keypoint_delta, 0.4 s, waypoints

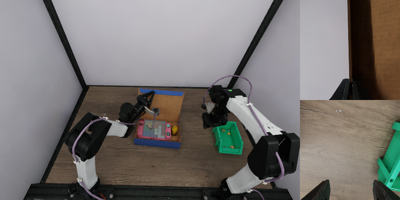R 317 649 419, -1 100 7, 98 0 19, 42. L 22 552 559, 64 -25 73, 2 95 30, 3. Camera 804, 1 73 68, 100 -1 0

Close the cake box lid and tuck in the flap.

R500500500504500501496500499 L498499506498498500499507503
